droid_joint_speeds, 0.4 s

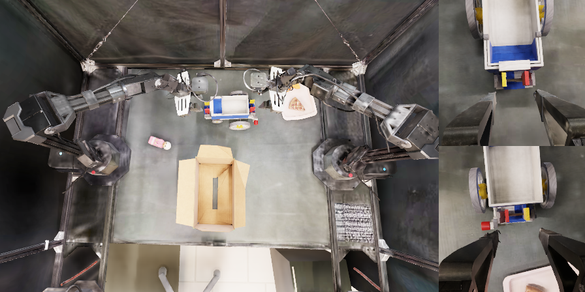R joints -42 -6 25 21 53 -51, 211 -141 153, 0 42 -91, 100 0 0, 43. L joints 36 0 25 -27 40 50, 202 81 132, 1 -55 -84, -100 -4 2, 43. Camera -144 -1 987, 21 1 -98, 2 -100 -1

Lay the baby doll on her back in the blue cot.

[-0.01, 0.00, -0.01, 0.00, 0.01, -0.01, 0.33, 0.00, 0.00, 0.00, 0.00, 0.00, 0.00, 0.33]
